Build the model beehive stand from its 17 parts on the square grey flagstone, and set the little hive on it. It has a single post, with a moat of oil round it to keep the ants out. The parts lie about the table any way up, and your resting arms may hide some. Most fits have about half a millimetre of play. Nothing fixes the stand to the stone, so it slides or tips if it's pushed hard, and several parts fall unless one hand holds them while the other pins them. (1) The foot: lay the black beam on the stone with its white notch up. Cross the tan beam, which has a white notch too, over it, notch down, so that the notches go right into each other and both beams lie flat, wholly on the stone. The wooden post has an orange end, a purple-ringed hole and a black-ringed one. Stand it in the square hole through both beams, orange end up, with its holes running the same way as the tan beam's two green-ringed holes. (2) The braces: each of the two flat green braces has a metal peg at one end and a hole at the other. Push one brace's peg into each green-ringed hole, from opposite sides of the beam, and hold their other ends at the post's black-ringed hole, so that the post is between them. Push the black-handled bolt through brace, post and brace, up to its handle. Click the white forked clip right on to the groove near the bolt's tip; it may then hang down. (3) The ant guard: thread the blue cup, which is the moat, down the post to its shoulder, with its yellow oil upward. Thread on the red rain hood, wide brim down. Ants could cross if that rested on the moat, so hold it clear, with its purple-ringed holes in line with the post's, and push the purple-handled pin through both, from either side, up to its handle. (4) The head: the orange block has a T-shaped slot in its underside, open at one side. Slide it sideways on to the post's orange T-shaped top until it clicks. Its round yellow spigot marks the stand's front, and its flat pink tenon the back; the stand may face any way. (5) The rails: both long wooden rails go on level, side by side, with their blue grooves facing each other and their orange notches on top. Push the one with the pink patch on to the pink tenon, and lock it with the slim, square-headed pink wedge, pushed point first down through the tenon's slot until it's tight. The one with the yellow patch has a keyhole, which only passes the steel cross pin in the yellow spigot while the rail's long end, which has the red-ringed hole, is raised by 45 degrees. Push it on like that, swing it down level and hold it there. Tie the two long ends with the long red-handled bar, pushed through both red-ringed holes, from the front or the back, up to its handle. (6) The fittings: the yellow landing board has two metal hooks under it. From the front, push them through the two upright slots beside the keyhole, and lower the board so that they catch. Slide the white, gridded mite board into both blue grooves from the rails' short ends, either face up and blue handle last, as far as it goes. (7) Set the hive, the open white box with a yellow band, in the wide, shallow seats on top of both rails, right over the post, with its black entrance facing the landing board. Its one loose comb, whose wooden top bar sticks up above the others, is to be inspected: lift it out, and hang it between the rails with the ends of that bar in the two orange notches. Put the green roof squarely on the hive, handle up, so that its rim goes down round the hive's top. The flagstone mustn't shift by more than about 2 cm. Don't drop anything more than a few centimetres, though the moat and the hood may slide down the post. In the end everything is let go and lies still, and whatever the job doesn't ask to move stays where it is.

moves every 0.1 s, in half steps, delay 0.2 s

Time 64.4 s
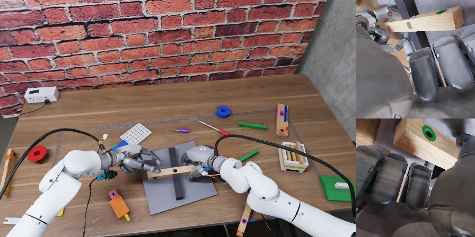C550 R510708363474597495516499401037e613648278 L483687352573555460496562578057e412639249

hold
R506480501
R510460502
R513448506
R513448506
R509466506
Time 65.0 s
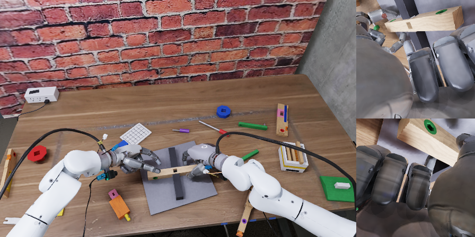C550 R511704363474597494516498401037e615647278 L483687352573555460496562578057e412639249

R503484505
hold
hold
hold
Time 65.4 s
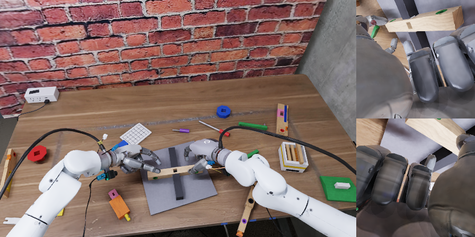C550 R512699364474596495516499401037e617645278 L483687352573555460496562578057e412639249

R512464502501502508500
R524430504501504518500
R540426515501506529500
R550446518500508535500
R561460524498510536500
R565462525496510536500
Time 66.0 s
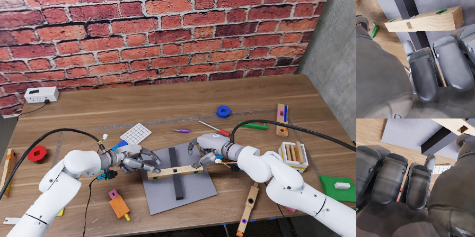C550 R516687364459591495514501401037e623642274 L483687352573555460496562578057e412639249

R566460529494508536500
R564460531494508536500
R567458535490510535500
R565456535488510535500
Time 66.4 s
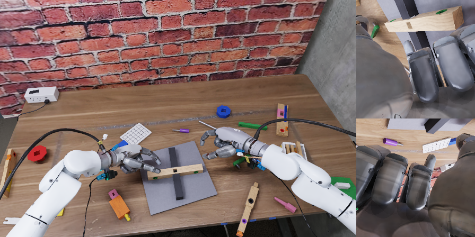C550 R526677368436576494510500400037e629639266 L483687352573555460496562578057e412639249

R565452537484508534500
R565450539480508533500
R566450543479512529500
R564446543478514525500
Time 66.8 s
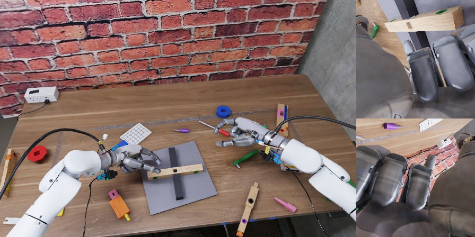C550 R537667374418556490506491401037e630638264 L483687352573555460496562578057e412639249

R560446540472514520500
R560448540471514518500
R555448537471516514500
R551448537470518511500
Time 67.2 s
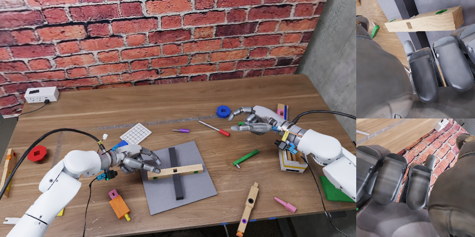C550 R549657382408538489500472404037e631637265 L483687352573555460496562578057e412639249

R546452532468520507500
R544454531469520505500
R540454529471522503500
R540456529471524501500
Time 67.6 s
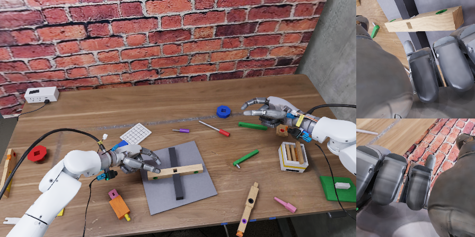C550 R558649388404528493492450414037e634631267 L483687352573555460496562578057e412639249

R537460524472524499500e512462526
R535462524472524498500e509464534
R533468522474526496500
R529470521474526496500
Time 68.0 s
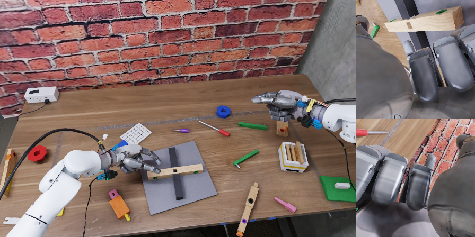C550 R566642393403526503480431430037e636625272 L483687352573555460496562578057e412639249

R516478515486516498500
R507484509
hold
hold
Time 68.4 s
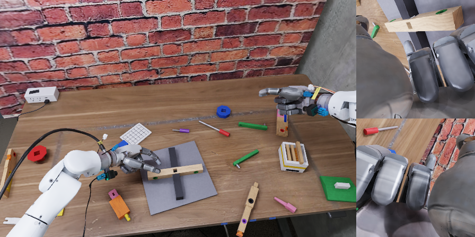C550 R570638396405529512470423444037e635622278 L483687352573555460496562578057e412639249

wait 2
R495512495509488495500
R490524488518476489500
R487540480519470483500
R488546476517470482500
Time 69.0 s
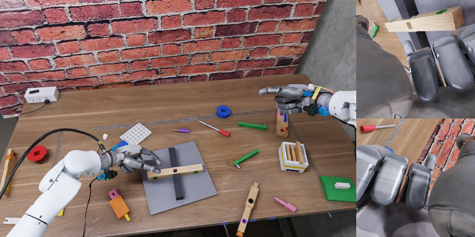C550 R570637396405530509471427438037e636622277 L483687352573555460496562578057e412639249

R486548471519472483500
R487552469519472483500
R484558463517470482500
R486558461517472482500
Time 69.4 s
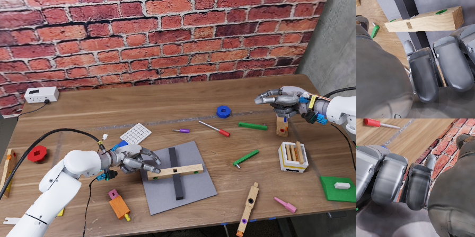C550 R567644391409542495477441422037e639619272 L483687352573555460496562578057e412639249

R486558459519472483500
R487560457519472483500e499516484
R487560455517472482500e496516487
R487556455517472482500
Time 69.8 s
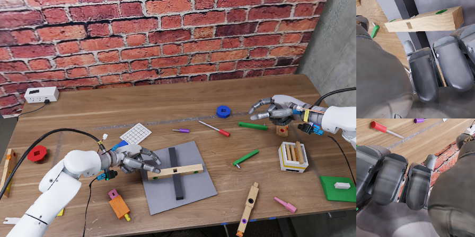C550 R564654385418555485487456411037e639619269 L483687352573555460496562578057e412639249

R489552456517470482500
R491552454517470482500
R493552454517470482500
R495550455517470482500
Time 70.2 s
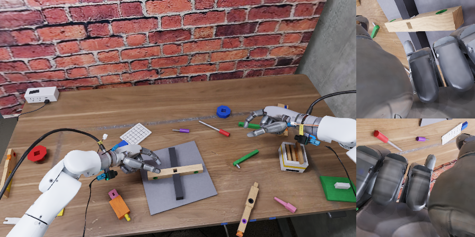C550 R561664376430567478502470405037e639621267 L483687352573555460496562578057e412639249

R497548455517470482500e494514497
R499542457517470482500e494514499
R498536459516470486500
R500536460519470485500
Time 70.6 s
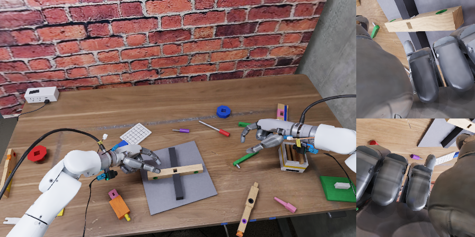C550 R560673367445579474520481404037e639622267 L483687352573555460496562578057e412639249

R503538458519470485500
R503534458517468484500
R506532461517468484500
R506530461518468487500
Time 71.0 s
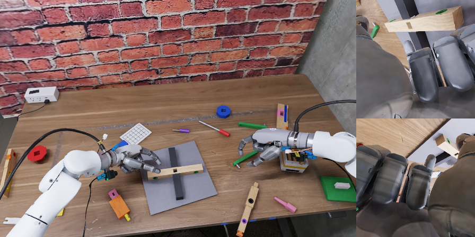C550 R560681359459588474539491408037e638623267 L483687352573555460496562578057e412639249

R507532459518468487500
R509532459516468486500
R509530459516468486500
R509528459518468487500
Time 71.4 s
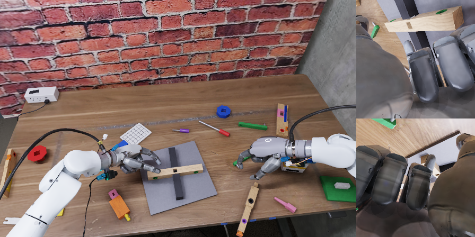C550 R561687350475594478559497419037e638623269 L483687352573555460496562578057e412639249

R507528455518468489500
R507528455518468489500
R507528455516472490500
R506520462513476492500
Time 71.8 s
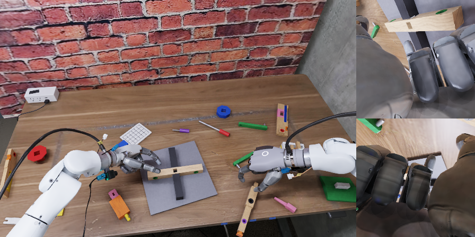C550 R564694342489598487575500434037e638624269 L483687352573555460496562578057e412639249

R505516468511480494500
R504510478507488497500
R503508482505492497500
R507510483505492497500
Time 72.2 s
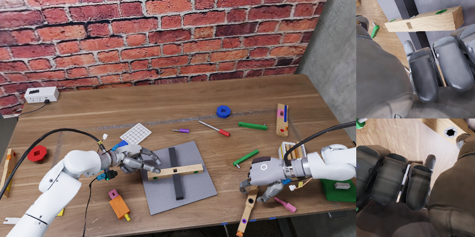C550 R565698335496600495585501447037e638625267 L483687352573555460496562578057e412639249

R505508483505490497500e508482499
R505508485503492496500e510478502
R507508485503492496500
R505512481503492496500
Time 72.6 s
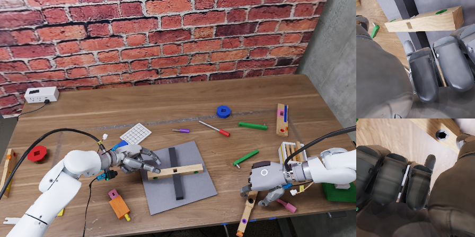C550 R566699333498600498587501451037e638624266 L483687352573555460496562578057e412639249

R505508485502494498500
R501504492
R501502496e504490501
Re504488503
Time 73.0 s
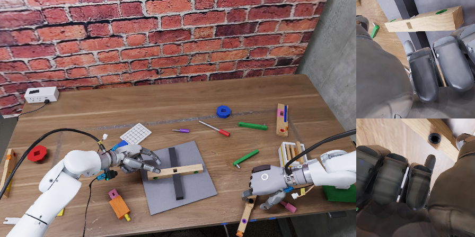C550 R567701330500600500589500455037e639623265 L483687352573555460496562578057e412639249

R503502496
R501502496
R501502496
hold
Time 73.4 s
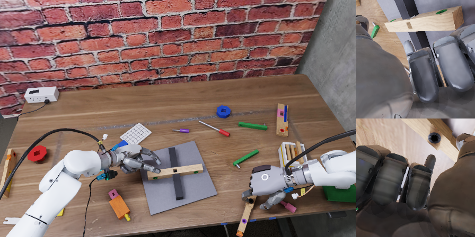C550 R567701330499600500589501455037e639622265 L483687352573555460496562578057e412639249

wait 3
R495516505
R490528511500498498500
R488528512
R491516509
R495514505e500496512
R497516504e500492510
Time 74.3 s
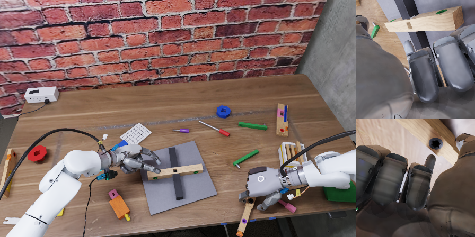C550 R565705331500600500590500456037e638624267 L483687352573555460496562578058e412639249

R502518502
R500514500
R499512504500500500496
R499514504
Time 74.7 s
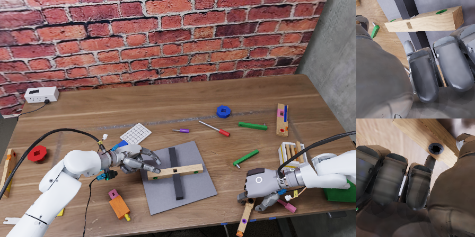C550 R565708331500600500590500456037e637624268 L483687352573555460496562578058e412639249

R500514502
R500508500500500500465e501494506
R500502500500500500465e503492507
R502500502500500498478
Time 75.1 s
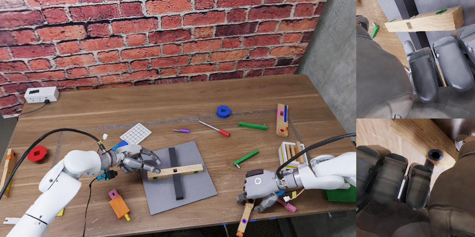C550 R565711332500600500590500456030e637626269 L483687352573555460496562578058e412639249

R500500502500500500478
R500500500500500500478
hold
hold
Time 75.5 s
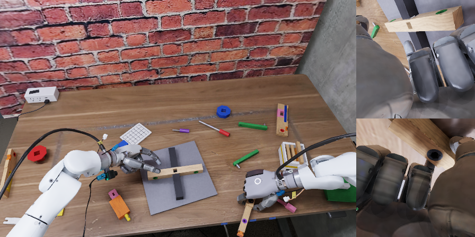C550 R565711332500600500590500456024e637625269 L483687352573555460496562578058e412639248

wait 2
L504492499516504501500
L509486497532508501500
L511486492536508502500
L512490490536508502500
R491472505496500499490 L509490491532508501500
R480444509494502501490 L508492491528506501500
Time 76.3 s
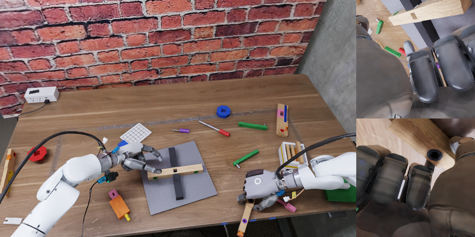C550 R565711332500600500590500456024e637624269 L484684352571564469499544590058e411640244

R477432515495500503490 L505494495524504502500
R467444519491500503490 L503496494522504502500
R452454521485502504490 L505494495524504500500
R443458525483504505490 L503494496524504500500
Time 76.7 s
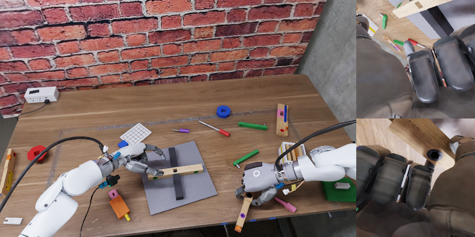C550 R561701333499600495589499455024e637622272 L486681351569570480503525597058e411640239

R467476519491502503490 L503498496512504500500
R464478521491502503490 L502496498514504500500
R452472523483504505490 L506492499522504502500
R436462530481504507490 L507492497524504500500
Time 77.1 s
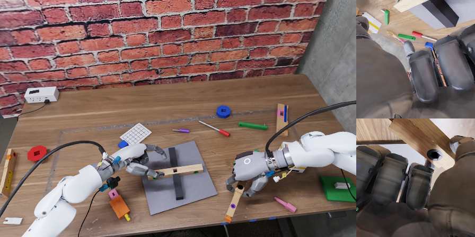C550 R552694336496599485588497453024e634623280 L487680350568572487506512599058e411641237

R464480523489502502490 L505496497514502500500
R462482520489502504490 L502496498514502500500
R450478522483504505490 L506490499520504499500
R432470530481504507490 L507490497524506500500
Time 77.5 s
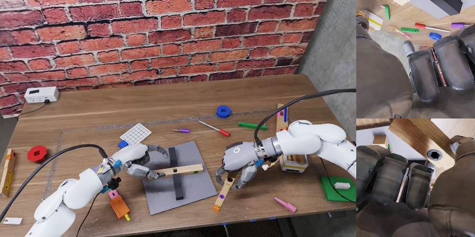C550 R543688340492596474587495452024e628625288 L488679350567574496509498600058e412642236

R460482522489502504490 L502496498514502500500
R460486520489502504490 L504496499514502500477
R448484524483504505490 L506492499520504499477
R428476529481504507490 L507490497524506500490
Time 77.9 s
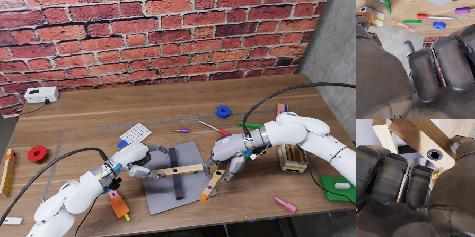C550 R533684344487592464586492450024e622628295 L489677350566575504512484598052e413643236

R458486520487502504490 L502496500514502500500
R460490520487504504490 L504492501514502498500
R447492526481506505490 L506490499522504500500
R428486529479504507490 L506490499524504500500
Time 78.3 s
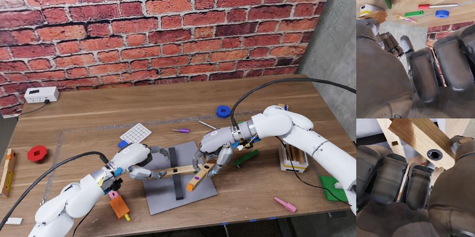C550 R523681347483587454585490449024e613630302 L490676349566574512515472595035e414644236

R456492521487502504490 L502492502514502500500
R464498521489504502490 L502492502512502500500
R460502520487504504490 L504490501516502501500
R453500517487502506490 L504492501516502499500
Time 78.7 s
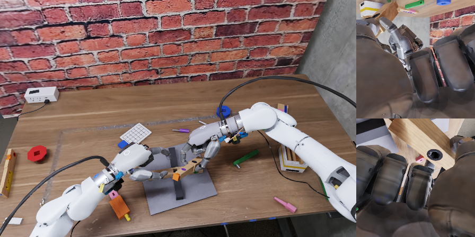C550 R513679351478580444584487448024e603631308 L491675348566573520518460590035e416645237

R465500517489502504490 L502492500512502498500
R473500516491502503490 L502494500510502500500
R478500513494502501490 L502494502508502499500
R487500508 L500496502
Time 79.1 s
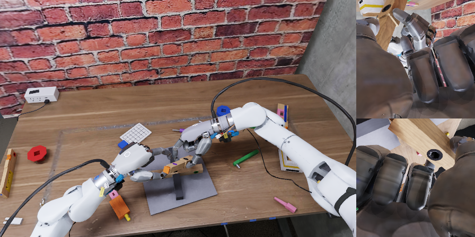C550 R505679354475574438584485448024e595632311 L492673348566571526519451585035e417646238

R493498503 L502494500514502500500
L509490497526506502500
L508486499524506500500
L506484503524504500500
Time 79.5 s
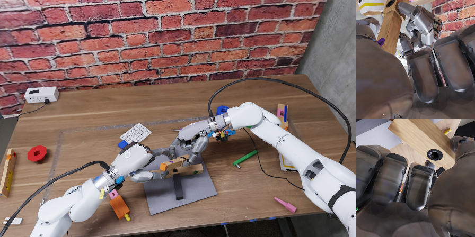C550 R503679355474573437584484447024e592631313 L493673348566569531522444580035e417647239

Re503490507 L506486501526504500500
Re503490507 L506486499522504500500
L502490502512502498500
L500496502
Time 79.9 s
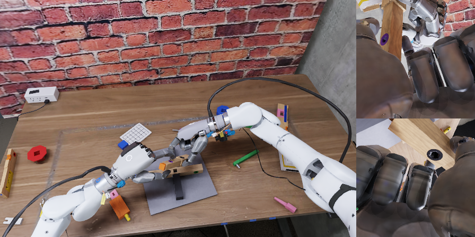C550 R503679355473573436584484447024e592631313 L494670347566563540525431568035e419648241

hold
hold
hold
hold
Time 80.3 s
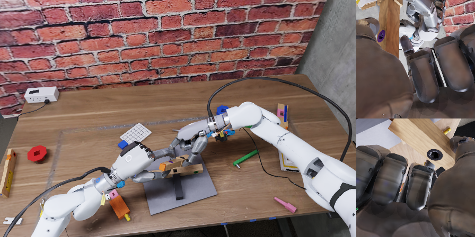C550 R503679355474573437584484448024e592630313 L494670347567561542525428565035e420648242

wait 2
L509510508
L516518513
L520518513
L511508510
L509506509
L509508509
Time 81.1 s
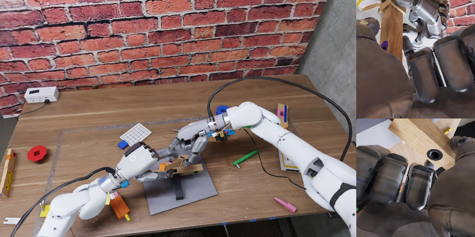C550 R503679355474573437584484448024e592630313 L497673349567561542525428565035e422649245

L511510508
L507508507
L507508507
L509508508
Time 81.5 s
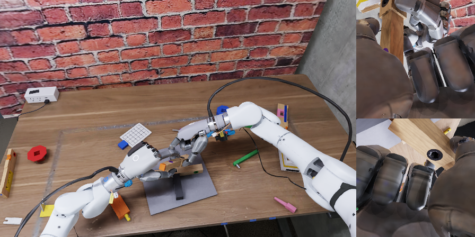C550 R503679355474573437584484448024e592630313 L499674350567561542525428565035e423650246

L509508508
L505504505500500500465
L502500502500500500465
L500500502500500500484
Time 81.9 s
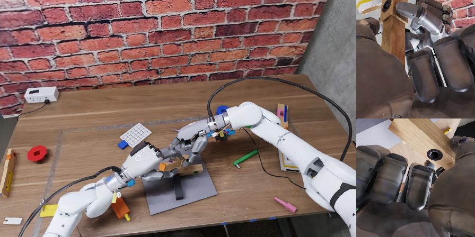C550 R503679355474573437584484448024e592630313 L500675351567561542525428565027e424651247

L500500502500500500484
L500500502500500500484
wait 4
R500502500500500500518
R500502500500500500518
R500500500500500500516
